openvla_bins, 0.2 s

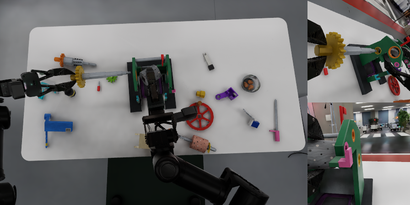R -17 -109 756, -16 -86 48, 3 48 87, 55. L -304 -94 773, 80 -22 56, 8 96 27, 22. Camera 867, -1 -17 -99

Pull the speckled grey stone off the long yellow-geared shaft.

128 128 123 130 127 129 114 128 128 128 128 128 128 22
